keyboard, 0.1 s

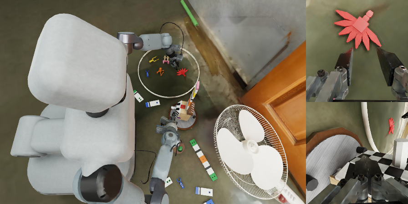R 150 1183 401, 20 60 77, 13 -80 59, 0. L 203 1225 808, 40 90 -16, -36 0 -93, 34. Camera 1290, 0 93 38, 100 0 0

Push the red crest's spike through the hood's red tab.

L> d1 f3
